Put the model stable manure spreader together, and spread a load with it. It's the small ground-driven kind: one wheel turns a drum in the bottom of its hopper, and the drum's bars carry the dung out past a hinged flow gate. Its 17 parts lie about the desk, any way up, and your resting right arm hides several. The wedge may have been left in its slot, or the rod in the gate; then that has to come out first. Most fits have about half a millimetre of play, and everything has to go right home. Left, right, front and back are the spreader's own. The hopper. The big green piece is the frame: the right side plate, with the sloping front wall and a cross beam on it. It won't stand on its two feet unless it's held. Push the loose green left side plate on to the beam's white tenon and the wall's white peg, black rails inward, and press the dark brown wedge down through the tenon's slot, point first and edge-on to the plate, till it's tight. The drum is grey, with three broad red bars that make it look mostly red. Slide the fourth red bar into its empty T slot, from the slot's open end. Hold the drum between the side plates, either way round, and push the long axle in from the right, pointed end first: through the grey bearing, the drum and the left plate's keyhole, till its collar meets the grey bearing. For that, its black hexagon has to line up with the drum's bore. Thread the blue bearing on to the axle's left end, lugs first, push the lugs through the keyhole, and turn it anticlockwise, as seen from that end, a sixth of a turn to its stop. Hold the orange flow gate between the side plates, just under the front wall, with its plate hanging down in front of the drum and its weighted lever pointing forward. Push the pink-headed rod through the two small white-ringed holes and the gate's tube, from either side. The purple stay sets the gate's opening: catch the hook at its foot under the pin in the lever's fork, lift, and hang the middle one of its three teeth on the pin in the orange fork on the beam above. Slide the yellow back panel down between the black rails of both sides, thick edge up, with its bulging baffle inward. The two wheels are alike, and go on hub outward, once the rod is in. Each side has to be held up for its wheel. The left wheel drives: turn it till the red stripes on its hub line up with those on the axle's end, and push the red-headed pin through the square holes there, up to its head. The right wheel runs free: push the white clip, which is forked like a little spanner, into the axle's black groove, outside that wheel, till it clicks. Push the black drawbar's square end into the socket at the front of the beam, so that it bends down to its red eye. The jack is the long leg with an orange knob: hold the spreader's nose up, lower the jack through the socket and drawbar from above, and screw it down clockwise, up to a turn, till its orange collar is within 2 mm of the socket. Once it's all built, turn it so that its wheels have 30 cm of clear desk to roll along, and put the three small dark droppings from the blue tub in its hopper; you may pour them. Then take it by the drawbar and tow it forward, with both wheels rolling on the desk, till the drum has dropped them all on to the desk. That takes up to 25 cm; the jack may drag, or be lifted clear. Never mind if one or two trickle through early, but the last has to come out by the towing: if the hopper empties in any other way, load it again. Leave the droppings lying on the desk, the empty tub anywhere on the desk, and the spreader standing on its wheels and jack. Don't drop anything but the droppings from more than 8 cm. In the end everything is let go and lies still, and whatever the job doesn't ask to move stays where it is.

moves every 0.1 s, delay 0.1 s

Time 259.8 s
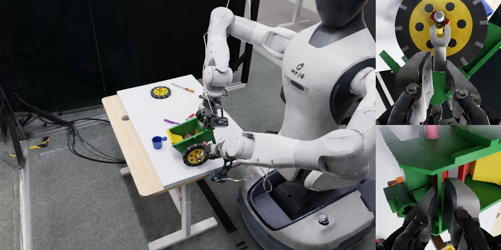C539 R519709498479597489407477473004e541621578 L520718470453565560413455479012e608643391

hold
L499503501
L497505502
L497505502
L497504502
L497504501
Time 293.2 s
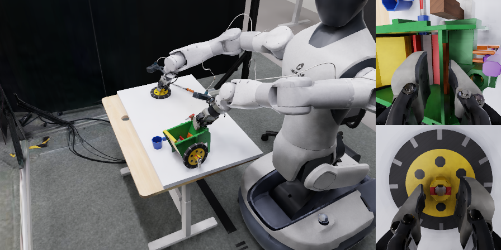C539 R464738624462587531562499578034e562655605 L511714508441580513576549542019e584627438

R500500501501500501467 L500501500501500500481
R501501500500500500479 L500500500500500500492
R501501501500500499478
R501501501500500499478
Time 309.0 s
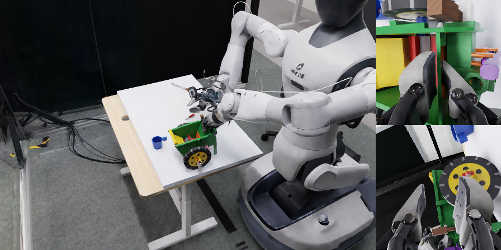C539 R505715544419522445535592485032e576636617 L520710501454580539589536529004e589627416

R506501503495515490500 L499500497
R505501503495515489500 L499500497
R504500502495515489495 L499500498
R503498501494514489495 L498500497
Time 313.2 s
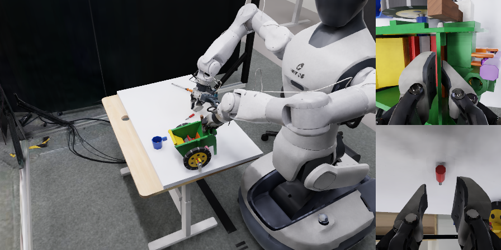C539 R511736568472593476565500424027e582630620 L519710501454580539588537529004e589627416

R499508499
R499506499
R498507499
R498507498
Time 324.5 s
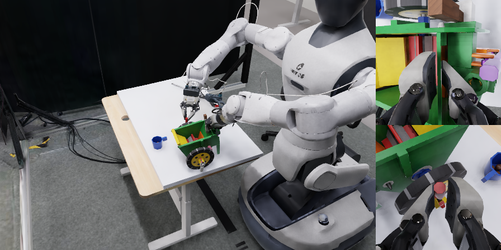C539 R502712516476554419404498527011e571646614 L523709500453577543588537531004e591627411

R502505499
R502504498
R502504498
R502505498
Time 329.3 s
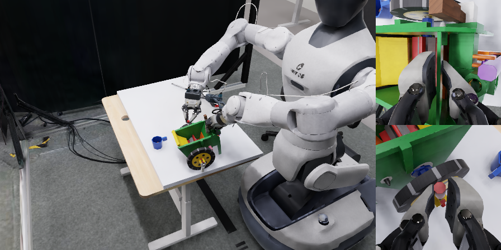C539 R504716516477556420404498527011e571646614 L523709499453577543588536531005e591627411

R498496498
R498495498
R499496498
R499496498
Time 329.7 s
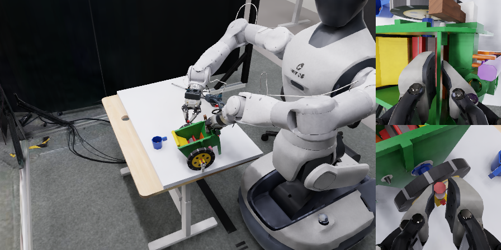C539 R504716516477556420404498527011e571646614 L523709499453577543588536531005e591627411

R498496498
R498496498
R499496498
R499496497
R499496496
R499496496
R499496496
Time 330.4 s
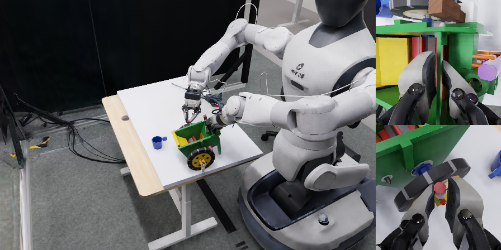C539 R504716515477556420404498527011e571646614 L523709499453577543588536531005e591627411

R499496496
R499496495
R499496495
R500496496
R500496496
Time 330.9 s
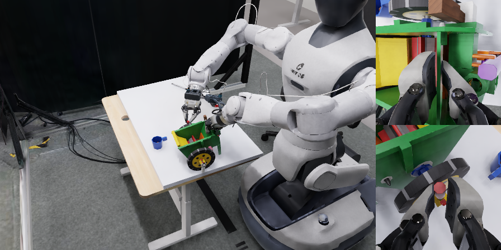C539 R504716515477556421404498527011e571647613 L523709499453577543588536531005e591627411

R500496496
R500496496
R500496496
R500496496
R500496498
R499497499
R498498499
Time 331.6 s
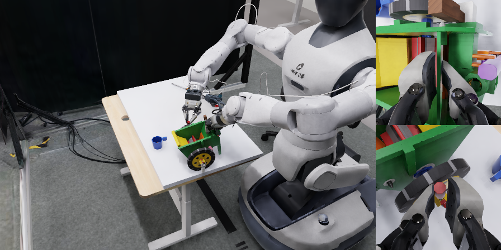C539 R504715514477556420404499526011e571647613 L523709499453577543588536531005e591627411

R498498500
R498498500
R498498500
R498498500
R498498500
R499498500
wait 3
R500500501499500501490
R500501501
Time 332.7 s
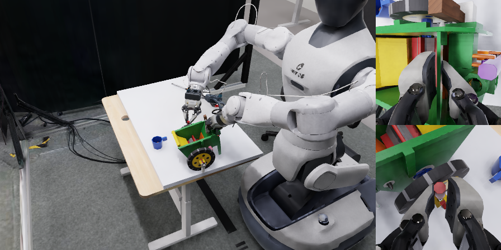C539 R504715514477555420404498527011e571647613 L523709499453577543588536531005e591627411

R501505502
R501506502500500500490
R501507502
R502509502499500500490
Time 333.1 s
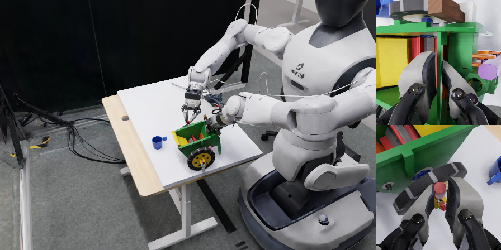C539 R503715514476553419404497526011e571647613 L523709499453577543588536531005e591627411

R502509502
R502511503499500500490
R503510502
R503512503500500499490
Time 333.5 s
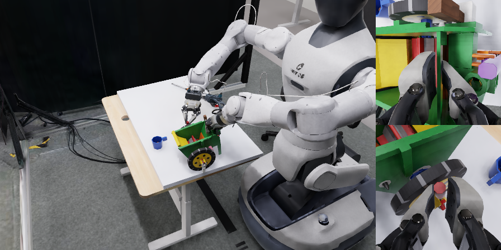C539 R503716514475550417404496527011e571648613 L523709499453577543588536531005e591627411

R503512503
R504512503
R505512503
R505512504
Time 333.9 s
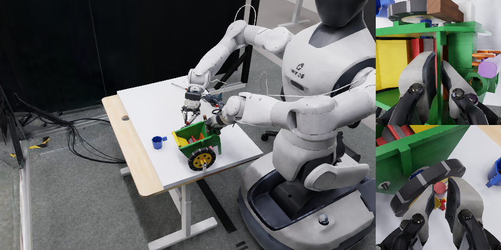C539 R503716514475549416404496527011e571648613 L523709499453577543588536531005e591627411

R505512504
R505512504
R505512504
R505512504
R505512504
R505512504
R505512504
R505512504
R505512504
R504509502
R502506501
R501503501
R500500500
hold
R501500500
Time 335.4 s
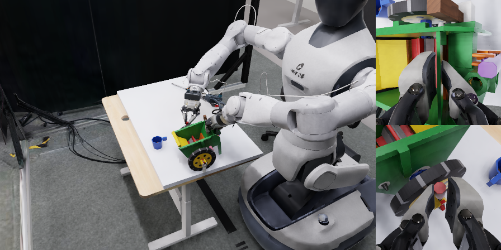C539 R502716513476551417404497527011e570648613 L523709499453577543588536531005e591627411

hold
R501500501
R502500501
R502500501
R502500501
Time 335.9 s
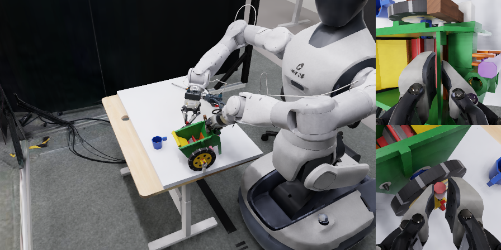C539 R503716513476551417404497526011e571648613 L523709499453577543588536531005e591627411

R502500502
R502501502
R502502501
R502502501
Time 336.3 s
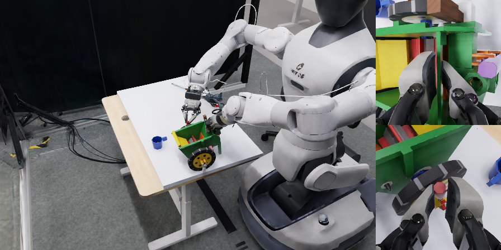C539 R503715514476551417404497526011e571647613 L523709499453577543588536531005e591627411

R501502501
R501502501
R501502501
R501502501
R501502501
R501503501
R501502501
R501502501
R501502501
R501502501
R502502501
R502502501
R502502501
R502502501
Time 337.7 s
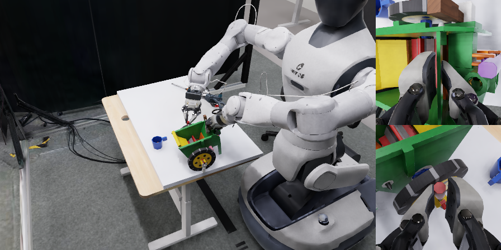C539 R504715514476551417404497527011e571647613 L523709499453577543588536531005e591627411

hold
hold
hold
hold
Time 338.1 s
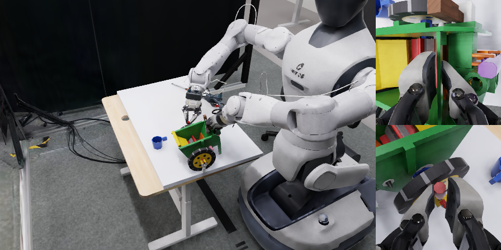C539 R504716514476551417404497527011e571647613 L523709499453577543588536531005e591627411

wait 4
R500501500
R500502500
R500503500
R499503500
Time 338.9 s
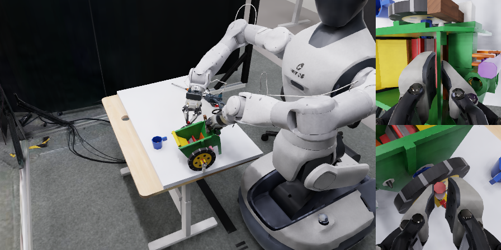C539 R504716514476551417404497526011e571647613 L523709499453577543588536531005e591627411

R499503500
R500504501
R500504501
R500505501
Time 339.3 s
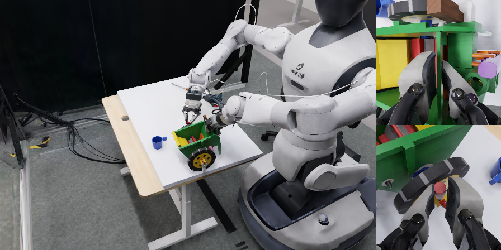C539 R504716514476550417404497526011e571647613 L523709499453577543588536531005e591627411

R500506501
R500505501
R501505501
R501505501
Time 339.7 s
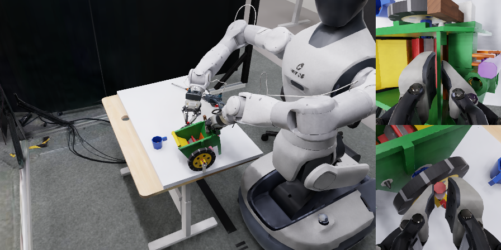C539 R503716514475550417404497527011e571648613 L523709499453577543588536531005e591627411

R501505501
R501505501
R501505501
R501505501
R501505501
R501505501
R501505501
R501505501
R501505501
R501505501
R501506501
R501507501
R502508501
R502508502
R502509502
R502510502
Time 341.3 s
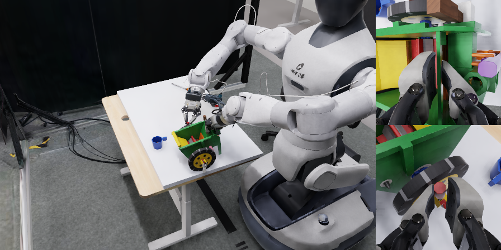C539 R503717513475549417404496527011e571648613 L523709499453577543588536531004e591627411

R503510502
R503509502
R503508502
R503508502
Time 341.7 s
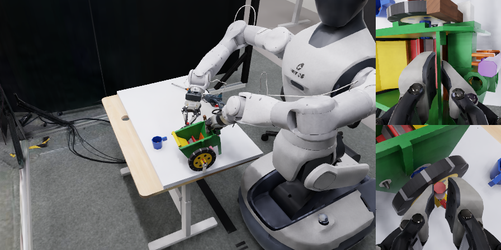C539 R503717513475549417404496527011e570648613 L523709499453577543588536531004e591627411

R503508502
R503508502
R502508502
R502508502
R503508502
R503507502
R503507502
R503507502
R503507502
R503509502
R502511502
R502512502
R503512503
R503513503
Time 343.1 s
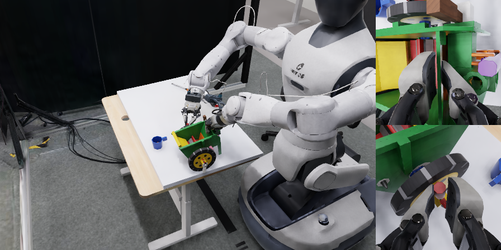C539 R503718513475549417404496527011e570649612 L523709499453577543588536531004e591627411

R503514503
R503515503
R503515503
R504514503
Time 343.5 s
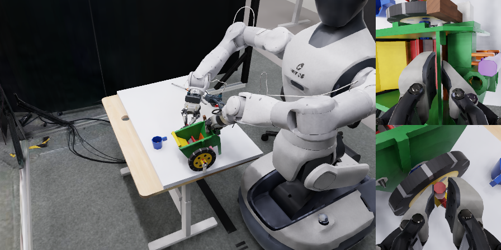C539 R503720513475549416404496527011e570650612 L523709499453577543588536531004e591627411

R504511504
R504510504
R504510504
R504510504
R504510504
R504510504
R504510504
R504510504
R504510504
R504510504
R504509503
R504509503
R504511503
R503513503
R503514503
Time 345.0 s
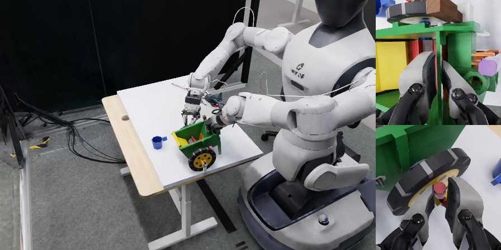C539 R503721513475549416404496527011e570651612 L523709499453577543588536531004e591627411

R503514503
R503512503
R504511504
R504511504
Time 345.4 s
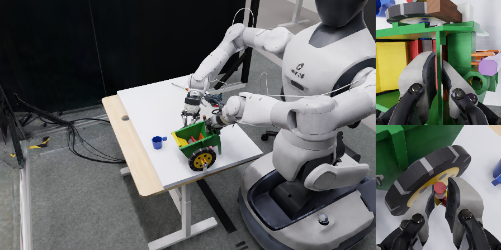C539 R502722513475548416404496527011e569651611 L523709499453577543588536531004e591627411

R504511504
R504511504
R504511504
R504511504
R504511504
R504511504
R504511504
R504511504
R504511504
R504511504
R502506502501500500490
R500501500
R500501501500500500514
R501502501500500500509
R501502501500500499505
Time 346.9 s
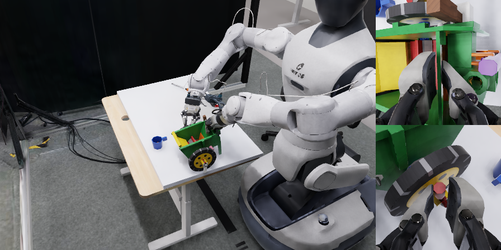C539 R503723513475549416404496527016e569651611 L523709499453577543588536531004e591627411

R499498499 L499500498
R498497499
R498497499
R498497498 L499501498
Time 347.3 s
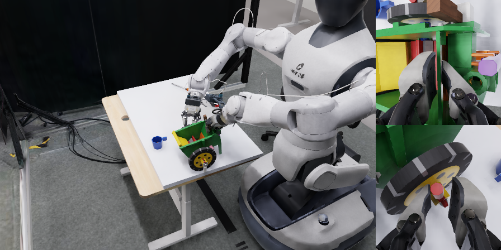C539 R503723514475549417404497527019e569651611 L523709500453577544588536531004e591627411

R498497498 L499501498
R498496498 L499501498
R498496498 L499501498
R498496498
R498496498
R498496498
R498497498
R499498499
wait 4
R504492512
R509485524
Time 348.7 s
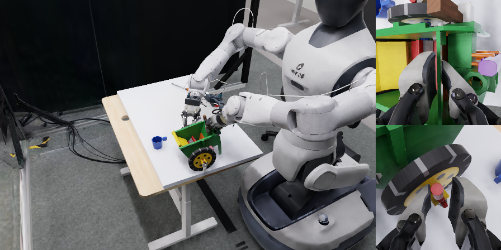C539 R503722514475549416404497526019e570651612 L523709499453577543588536531004e591627411

R507491519
R510500521507497501500
R514503529511493502500
R509501523508495501500
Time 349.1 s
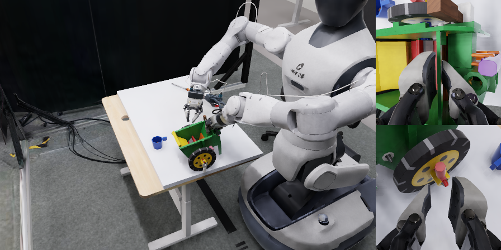C539 R507719523477553418403494523019e573643615 L523709499453577543588536531004e591627411

R508503522509495502500
R512505528514492503500
R512505534516491503500
R512504532515490503500
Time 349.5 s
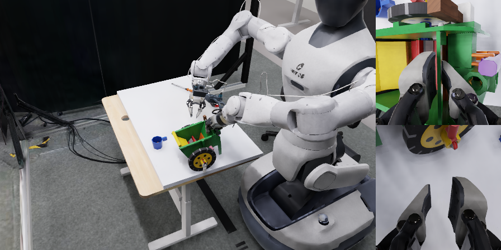C539 R512721534484566426401488511019e577637618 L523709499453577543588536531004e591627411

R513505532515491503500 L489499498502496499497
R513505532516491503500 L479499496503492497497
R513505533516490503505 L481498500502486498497
R513505533515490503505 L489498506501483498497
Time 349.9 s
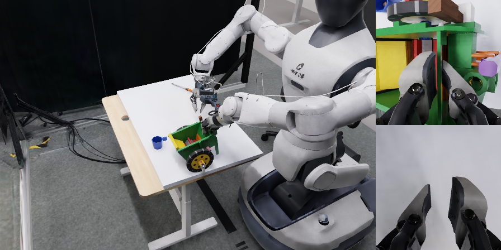C539 R517723547491580441401484493020e580631619 L518709497451577540585534540004e590629412

R514506533515491503500 L495499512502484498498
R515506533516491503500 L495499512502483500498
R515506533516490503500e504478498 L494499509501482500498
R515506532515490503500e502477496 L495499510501483499498
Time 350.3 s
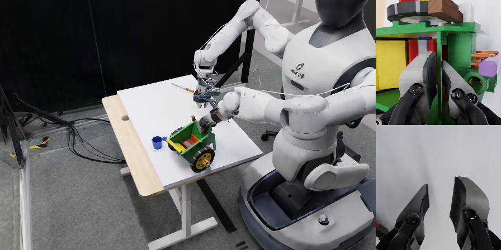C539 R523726561494591460404483476023e584625619 L514709499442577526572533562004e588632419

R516506532516490502500 L494499510501483500498e495514521
R516506532516491502500 L493500508500483500498e496515523
R515506533515491502500 L493500509501483500498
R516507534515490502500 L493499510501483500498
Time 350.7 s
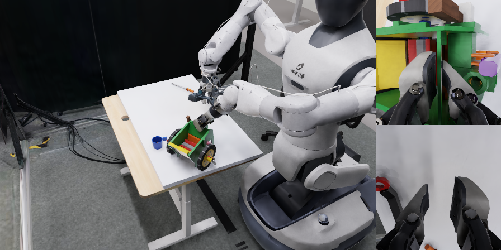C539 R528728574494598481410487459023e585617618 L511709501438577510553533578004e586636427

R516506531515491502500e498479492 L497499507501490500498
R514505525512493502500e495480491 L500499505
R511504521510494501500 L500500502
R507503512506497500500 L500500502
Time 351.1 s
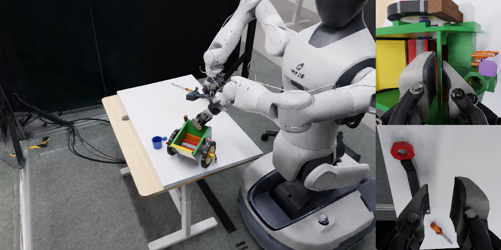C539 R533730586492600499416493447023e585610616 L509709502437577503543532584004e585638433

R506502510505497500500 L500500502
R506502512505497501500 L501499503
R506503512505497500500e495491494 L501499503
R506502509504498500500e494491494 L501500503e501507500
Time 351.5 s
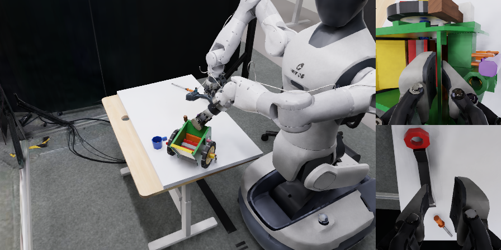C539 R535730590491599505418496443023e584608615 L509709502437577503543532585004e585638433

R504501508504498500500 L501500503e502508499
R504501508504498500500 L501500502
R503501507504498501500
R503501507503498501500
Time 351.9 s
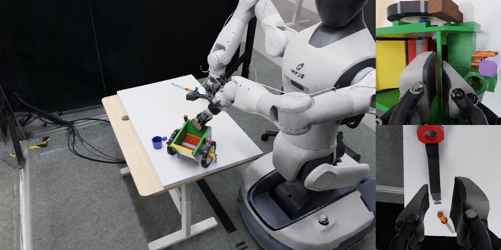C539 R537731593490599510420498440023e583606614 L509709503437577503543532585004e586640433

R504502506
R503501504
R502501502e496497497
Re496497497
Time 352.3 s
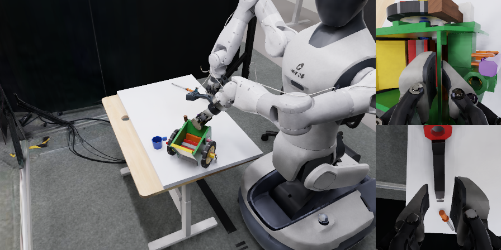C539 R537731594490599512421499439023e583606613 L509709503437577503543532585004e586640433

hold
hold
hold
R499508501501499500500
R498514501
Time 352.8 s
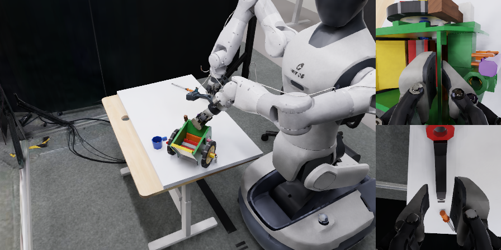C539 R538732595490599512421499439023e582606613 L509709503437577503543532584004e586640433

R499516500
R499513501
R499508500
R499507501
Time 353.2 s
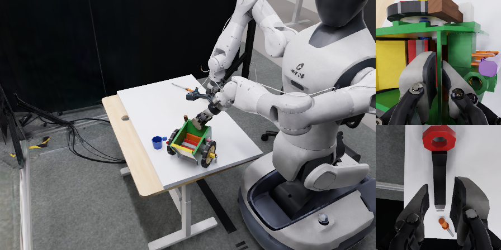C539 R537737595490599513421500438023e580610614 L509709503437577503543532584004e586640433

R499508501
R500508501
R500507501
R500507501
